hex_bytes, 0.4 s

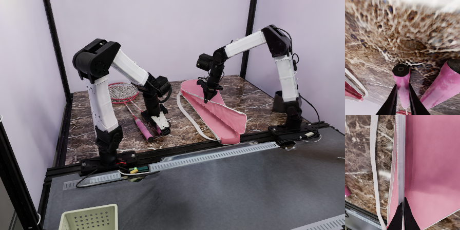R 170 552 1142, -25 97 -3, 87 24 42, 1. L -66 587 953, 12 95 27, -86 24 -44, 22. Camera 618, 0 49 87, 100 0 0

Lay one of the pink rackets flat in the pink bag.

8008008008087FE800FFF8107724557F17FE7FDFFF
